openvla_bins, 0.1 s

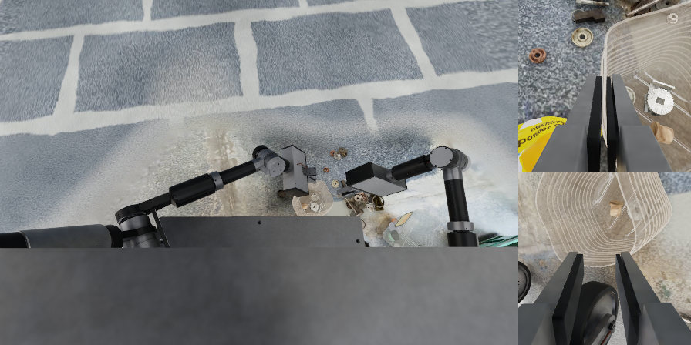R 273 65 798, -51 34 79, 86 25 45, 17. L 197 30 898, 65 28 70, 1 93 -37, 2. Base. Camera 984, 0 -36 -93

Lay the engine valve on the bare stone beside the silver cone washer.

128 128 128 128 128 128 40 128 128 128 128 128 128 0 128 128 128
